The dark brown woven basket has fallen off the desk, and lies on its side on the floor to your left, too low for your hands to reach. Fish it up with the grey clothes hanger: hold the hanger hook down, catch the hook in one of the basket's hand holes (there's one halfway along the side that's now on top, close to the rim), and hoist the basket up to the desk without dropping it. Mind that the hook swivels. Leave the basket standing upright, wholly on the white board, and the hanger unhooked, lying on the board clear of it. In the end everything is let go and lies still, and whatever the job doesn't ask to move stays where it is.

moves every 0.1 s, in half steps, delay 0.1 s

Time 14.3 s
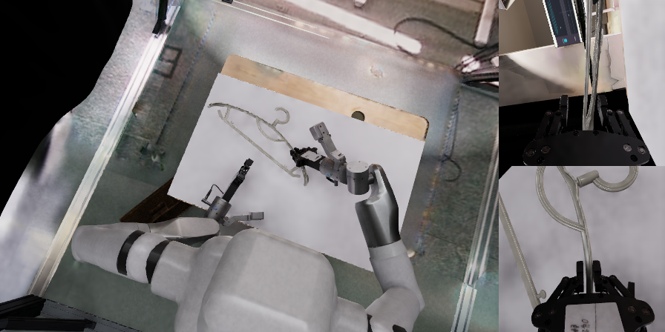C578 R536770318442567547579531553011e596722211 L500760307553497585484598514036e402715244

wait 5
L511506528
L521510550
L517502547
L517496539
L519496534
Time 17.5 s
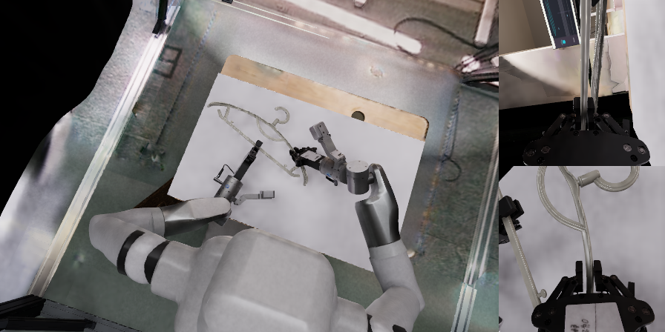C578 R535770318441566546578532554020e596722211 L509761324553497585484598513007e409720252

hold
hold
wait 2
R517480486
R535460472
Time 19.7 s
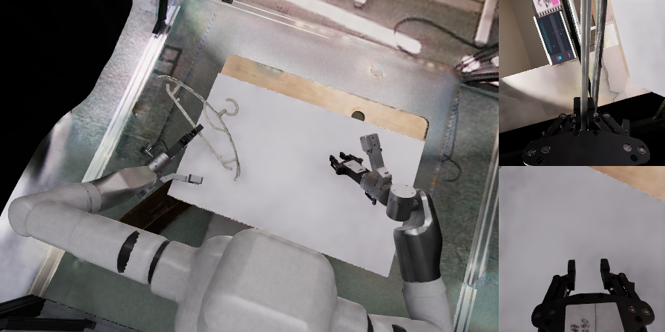C578 R568753309461568562592523532030e608712190 L460757336570507571476596515007e385684260

R541492489501510497500 L422508513496492493494
R542494486499510498500 L422510513494492494494
R544494486499512496500 L422512511491492492494
R542494486501512496500e513476477 L422510511492492494494
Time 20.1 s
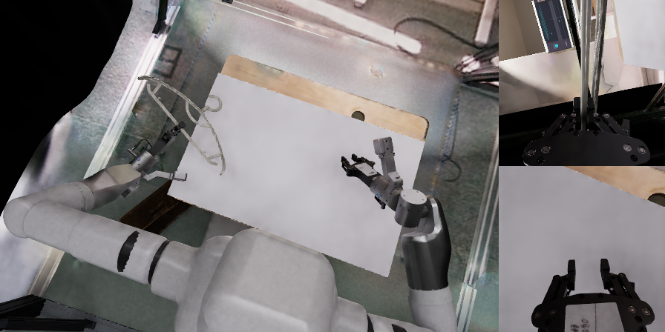C578 R577751307467568565594521525030e609709186 L445758338567505574482598510007e385682260

R540496487501510497500e515472474 L423514508490494495494
R544498486501510496500 L422518507488496496494
R544498486501512496500 L422520507488496496494
R541498484501512497500 L425524502484498497494
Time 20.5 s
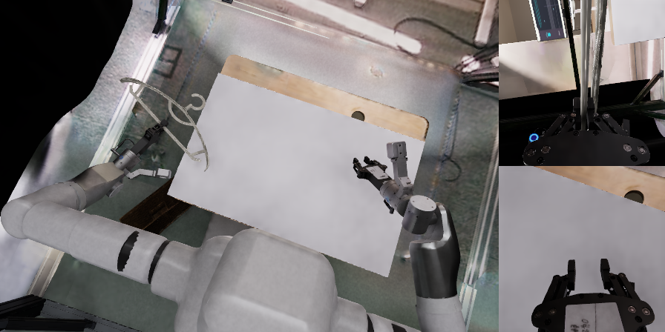C578 R586749305475568569597518517030e611706181 L430760340564507576487599502007e384682259

R541498484499510498500 L425530497482500497494
R541498484499510496500 L425530495483502499494
R542498486501512496500 L429534490480504502494
R539498485501512497500 L432536486477506506494
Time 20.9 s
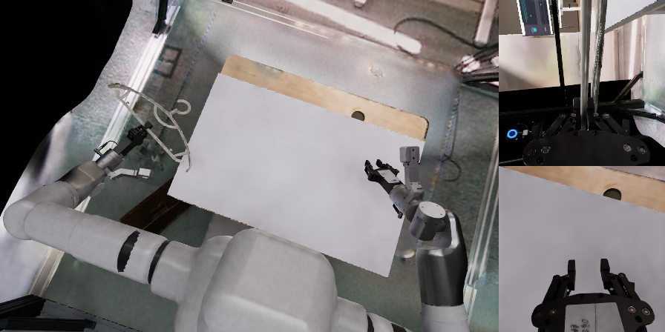C578 R594748303482568571598516510030e611703177 L416765340565515574489599490007e385684259

R539498485501510497500 L434538486475508506494e506522492
R541498484501510497500 L439542480473512509494e508528493
R543500484499512498500 L439544474474512511494
R542500482499512496500 L448548469473516513494
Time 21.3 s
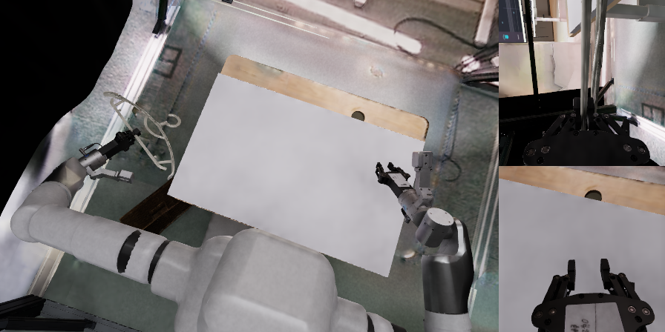C578 R603747301489567573599514502030e610702173 L405773335570531564484595472007e386687259

R543500484501512496500 L456546468471518514494
R541498482501512497500 L461546464471518516494
R541498482501512497500 L467546463472518518494
R541498482501512497500 L476550458473518519494
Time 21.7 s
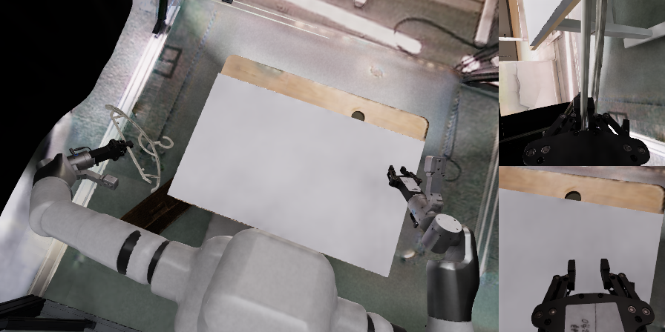C578 R611746298497567575599512494030e609701170 L397783326574550545469584456007e390693262

R541498482499512498500 L480548458475516519494
R541498482499512498500 L486550452475514521494
R541498482501512497500 L493550452475514521494
R544498481501512497500 L499548446477512520494
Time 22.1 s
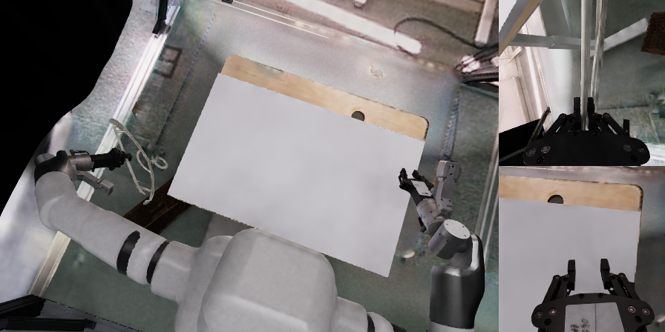C578 R620745295504566575599510486030e607701167 L393794317569567525453569446007e392695265

R548496480501514496500 L503550444478508522494
R542496482499512498500 L505540450483506518494
R537496484499510498500 L507538451485504518494
R541494482501512497500 L510546446483502520494
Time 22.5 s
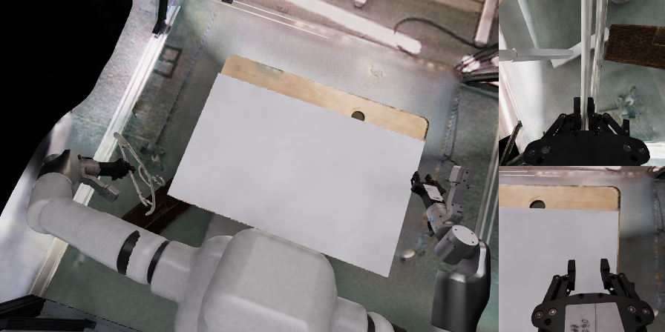C578 R628743292512565575597508478030e605701165 L394804307560579512441554440007e389691263

R541494482501512497500 L512548441482502521494
R541494482499512498500 L516548440485500520494
R542492482499512498500 L517548444487498519494
R541490482501512497500 L518548439487500519494
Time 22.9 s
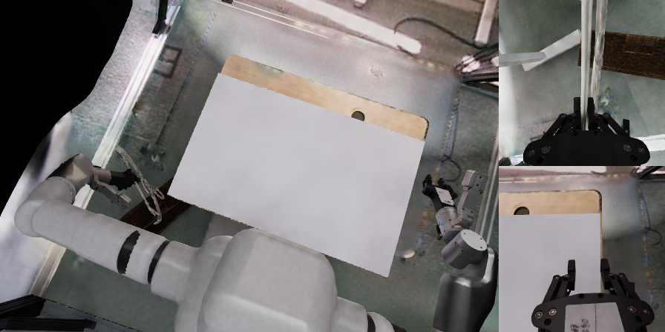C578 R636741289519564575595506471030e604701163 L396814297547588504434538435007e387688261

R541490482501512497500 L521548441491500518494
R541488484499512498500 L522548438493500517494
R541488484499510498500 L522548438492500515494
R538484488501510497500 L522548440496500514494
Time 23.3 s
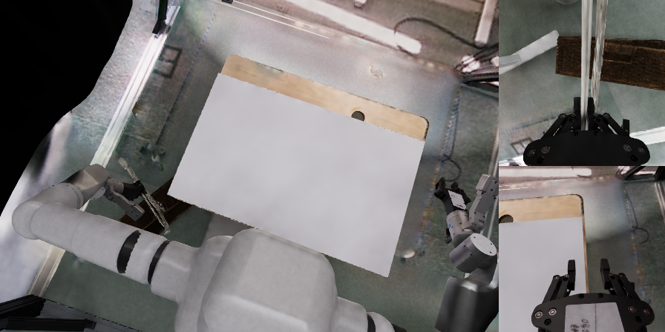C578 R644739286526563573593504463030e603702163 L399823287535594500430526433007e386688259

R534486489501510497500 L520546447499500511494
R527490491501508497500 L517538450499502509494
R523490493502506499500 L512530460498502507494
R515494493 L507520470
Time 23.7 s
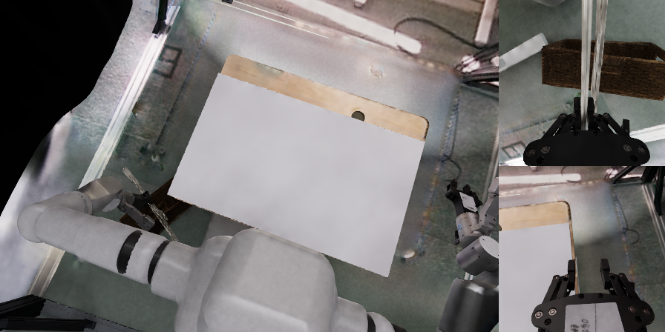C578 R651736285532562572591503458030e603702163 L403831279528596500429521433007e387691257

R507498496 L506518475501502504494
L501516479
L505514477501502502494
L504512480
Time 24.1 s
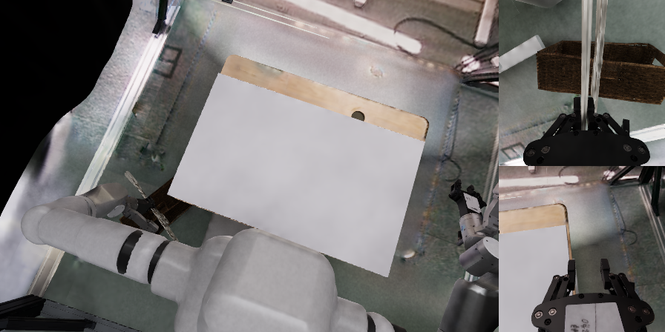C578 R652735284533561572590503457030e602703163 L404835276526597501428520434007e388693256

L503512482499502504494
L501512483
L503512482501502502494
L501510485
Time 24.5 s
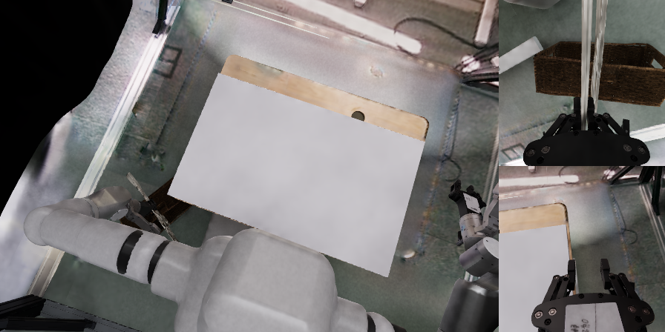C578 R652735284532561572590503457030e602703163 L405837274524597502427519435007e388695255

L498504488
L496502493
L496500493
L496500493
L496500495
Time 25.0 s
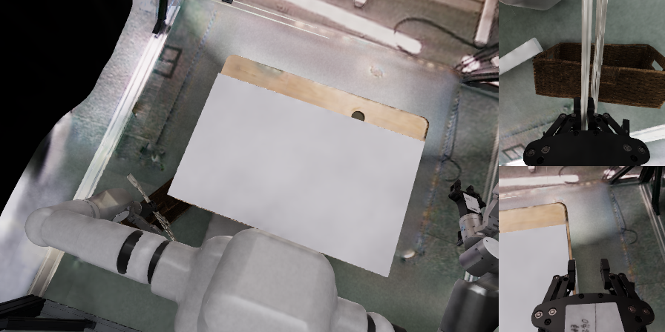C578 R652735284532561572590503457030e602703163 L406838273524597502426519435007e389696255

L497500497
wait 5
L499530498
L499560498
L505556503
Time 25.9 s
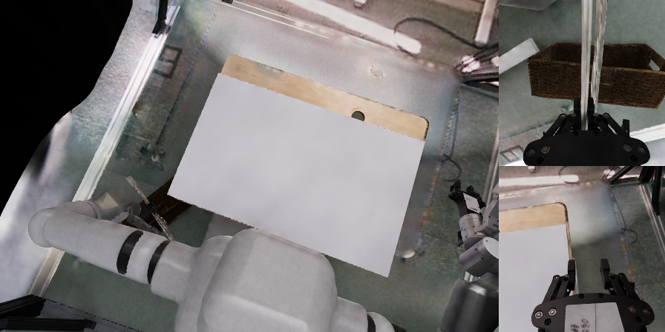C578 R652735284532561572590503457030e602703163 L404841271523597501426518436007e390699254

L500552513
L492556520
L485542530
L476520544
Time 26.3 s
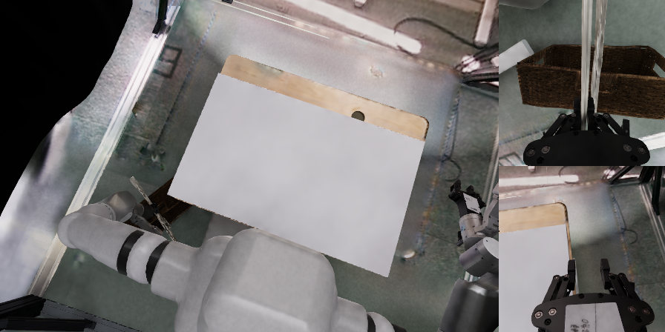C578 R652735284532561572590503457030e602703163 L403852272524597501426519436007e399711254

L468504550
L471502547
L480498534
L488494527
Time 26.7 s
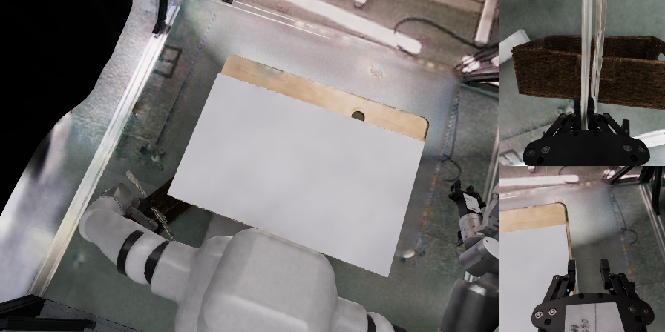C578 R652735284532561572590503457030e602703163 L398853280524597501426519435007e406716257

L497482509504500501494
L501470502509500501494
L496466493511500501494
L496470495511500501494
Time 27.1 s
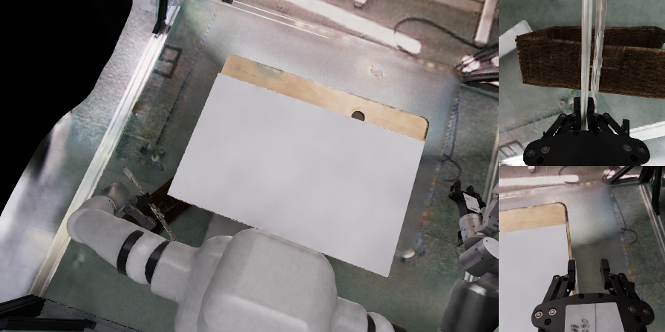C578 R652735284532561572590503457030e602703163 L396850282522597505426521436007e401712256

L484476509511500501494
L474480523513500500494
L466484537513500502494
L462486540511498503494
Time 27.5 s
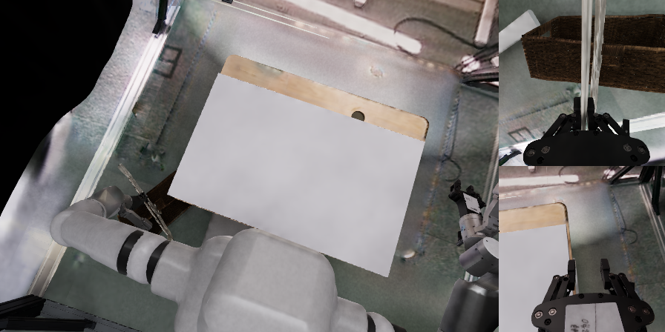C578 R652735284532561572590503457030e602703163 L393845284522597513425525438007e396707255

L460488545509498501494
L461490549507500502494
L469488546
L475486540
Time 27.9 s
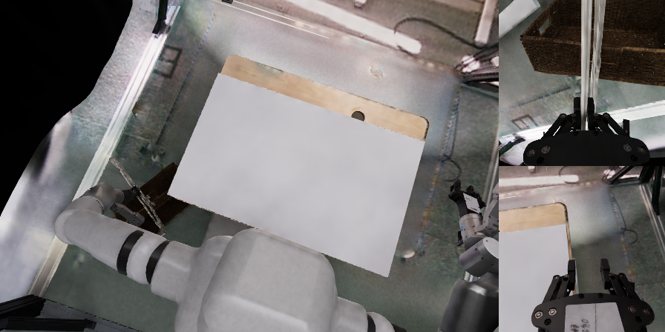C578 R652735284532561572590503457030e602703163 L385843291520596518425527440007e397707256

L487474525
L497464516
L503446503
L506438494
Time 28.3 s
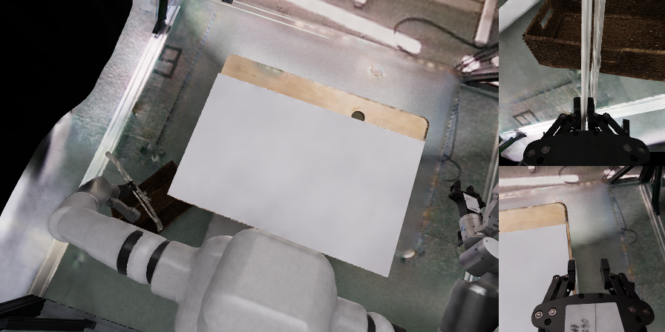C578 R652735284532561572590503457030e602703163 L383838294520596518425527440007e394703257

L507458496
L504484499
L503498503
L500498506
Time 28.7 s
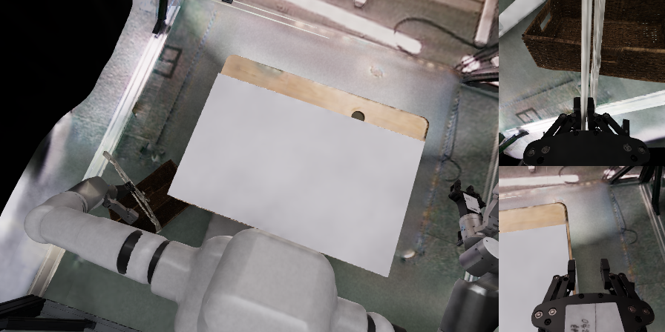C578 R652735284532561572590503457030e602703163 L384832293520596518425527440007e388694257

L501498508
L501498508
L500498506
L499498504
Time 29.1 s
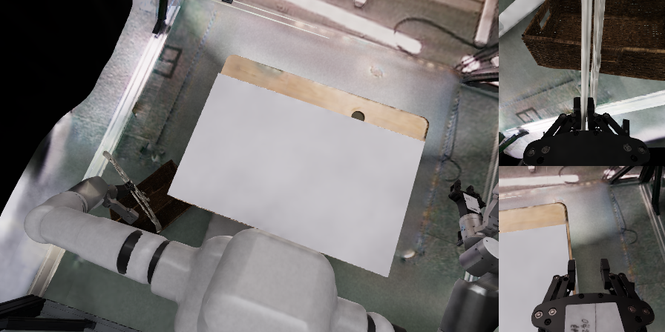C578 R652735284532561572590503457030e602703163 L384832293520596518425527440007e388694257

hold
hold
hold
hold
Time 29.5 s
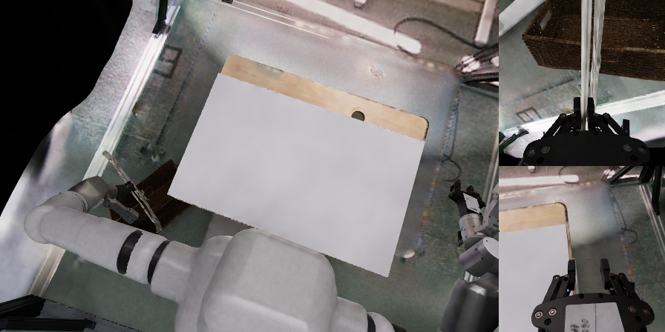C578 R652735284532561572590503457030e602703163 L384831294520596518425527440007e388694257

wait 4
L498494507
L495488516499498498494
L488478529
L482472535498498501494
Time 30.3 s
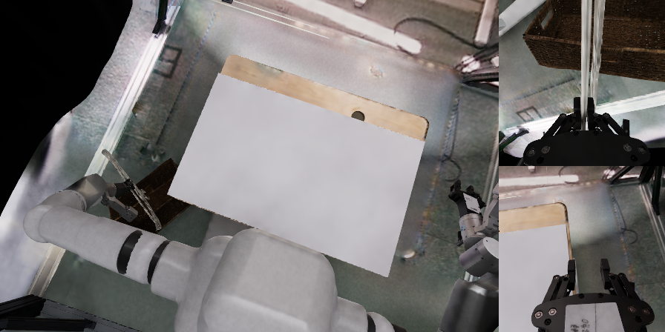C578 R652735284532561572590503457030e602703163 L383830296521596518426528439007e388693258

L477464545498496501494
L476458554
L473454559500494500494
L472452562500492500494
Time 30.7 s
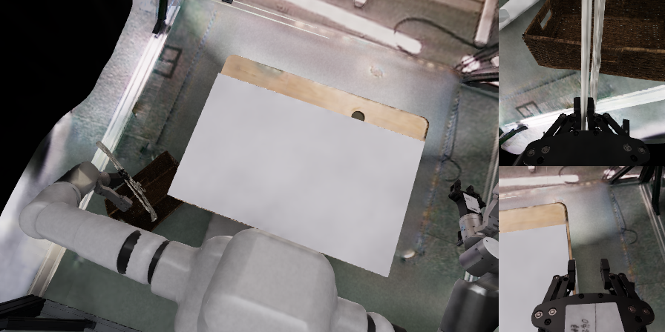C578 R652735284532561572590503457030e602703163 L379823304521596517427527437007e387690260

L472450562500492500494
L472450564501492502494
L472448564501492502494
L474448563500492500494
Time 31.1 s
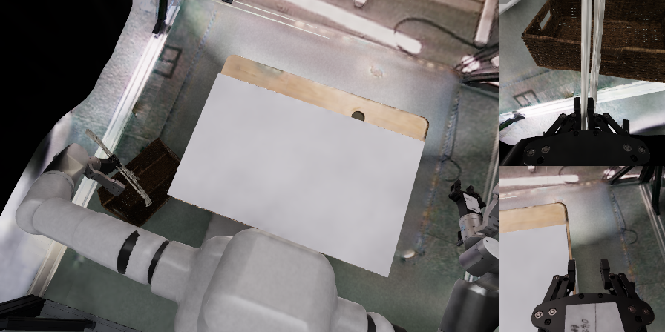C578 R652735284532561572590503457030e602703163 L374813316520596517431527433007e387687263

L475446565500490500494
L475444565502490499494
L478440566502490499494
L475438565503488501494
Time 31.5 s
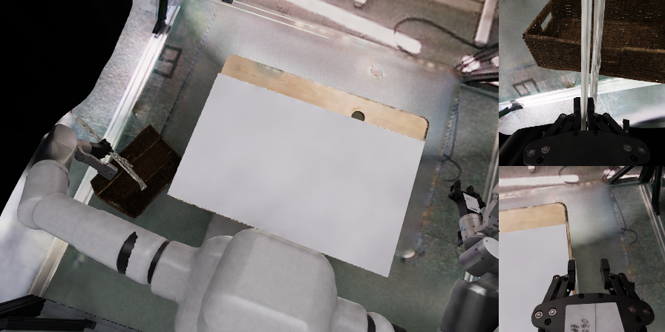C578 R652735284532561572590503457030e602703163 L370802327520596518436526428007e388686266

L478436566503488501494
L478434566503488501494
L480430568502488499494
L486428568504488499494
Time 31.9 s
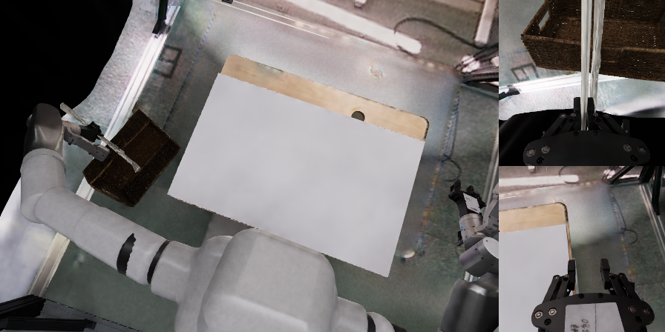C578 R652735284532561572590503457030e602703163 L365790339517597519441525423007e389684270

L489422569504488499494
L491416568502490499494
L493410570504488499494
L500404570506488498494
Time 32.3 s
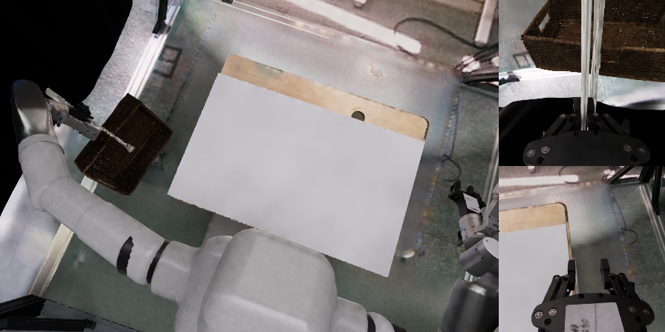C578 R652735284532561572590503457030e602703163 L361775350515597520447525419007e393683277

L505402566504490499494
L510400564504490499494
L522398567505490496494
L527398563503492497494e526462542
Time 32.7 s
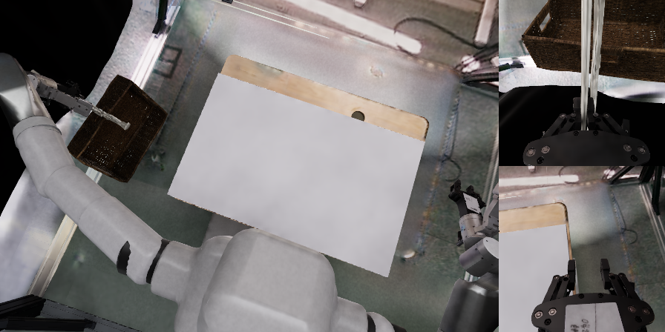C578 R652735284532561572590503457030e602703163 L361756361513597521454525415007e396678284

L539408561503494497494
L545414561504494499494
L549432553502494499494
L555444551
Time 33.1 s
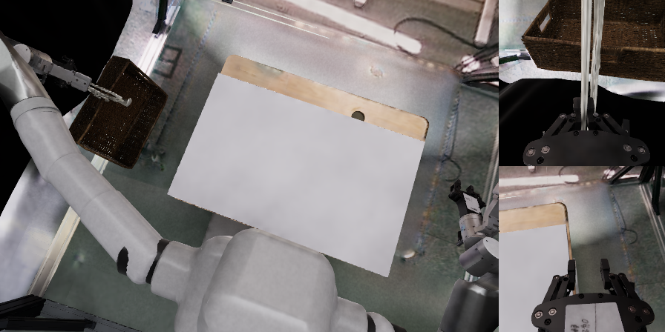C578 R652735284532561572590503457030e602703163 L367740371513597522460526412007e401672290

L541464535502498499494
L524480522e494496496
L511492509501498502494
L506494506e492498494
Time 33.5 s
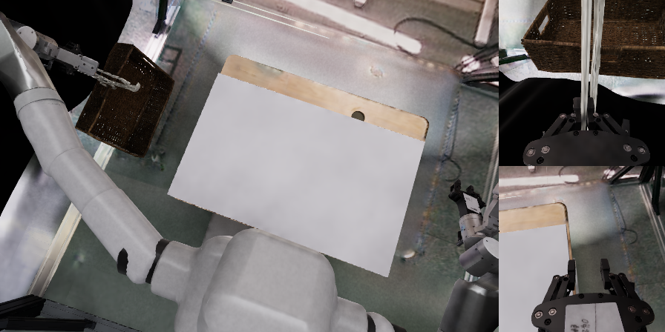C578 R652735284532561572590503457030e602703163 L374733377513596524462527412007e403669292

L507498502
hold
hold
hold
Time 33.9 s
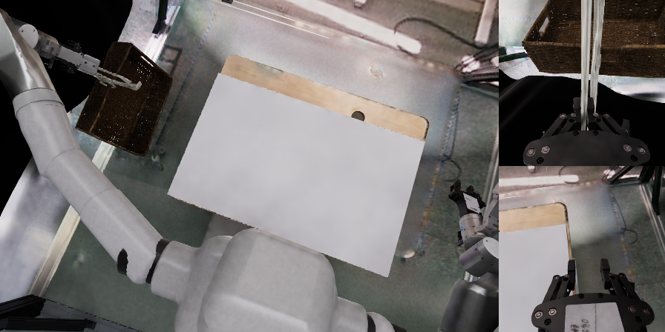C578 R652735284532561572590503457030e602703163 L374733378512596524462527411007e402669291

hold
hold
hold
hold
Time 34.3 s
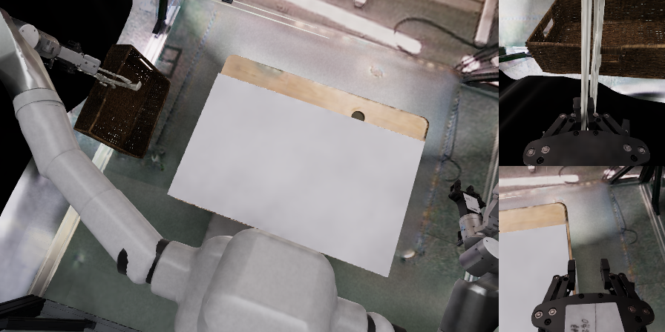C578 R652735284532561572590503457030e602703163 L374733378512596524462527411007e402669291

hold
hold
hold
hold
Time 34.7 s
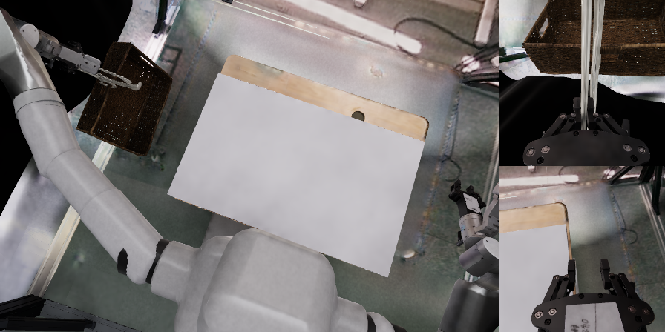C578 R652735284532561572590503457030e602703163 L374733378512596524462527411007e402669291

hold
hold
hold
hold
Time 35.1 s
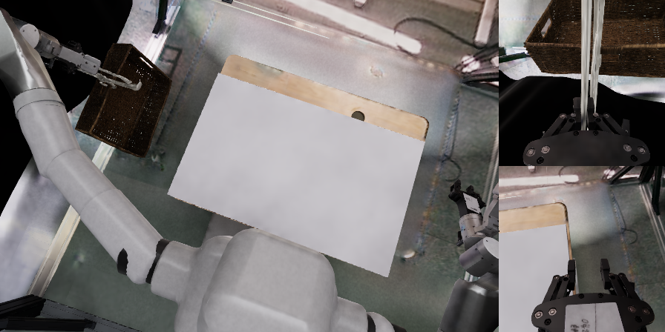C578 R652735284532561572590503457030e602703163 L374733378512596524462527411007e402669291

hold
hold
hold
hold
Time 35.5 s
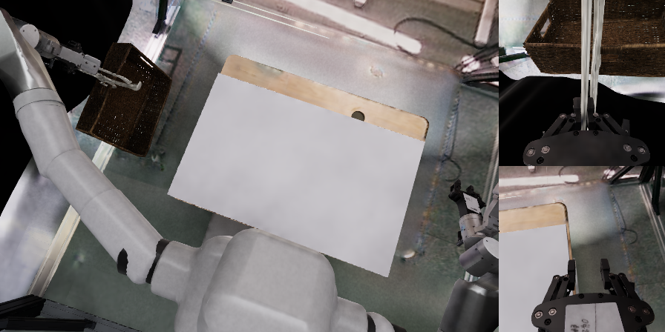C578 R652735284532561572590503457030e602703163 L374733378512596524462527411007e402669291

hold
hold
hold
hold
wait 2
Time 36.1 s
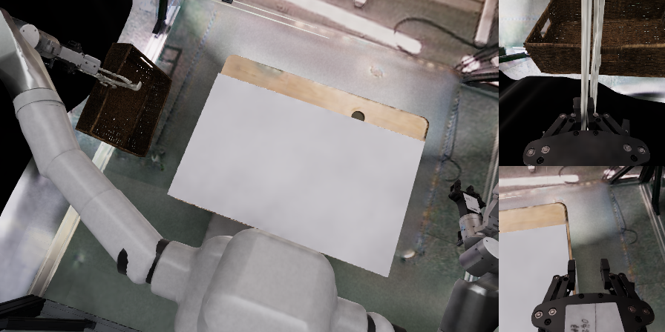C578 R652735284532561572590503457030e602703163 L374733378512596524462527411007e402669291

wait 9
L506494504
L514488510
L527476518
L535468524501502502494
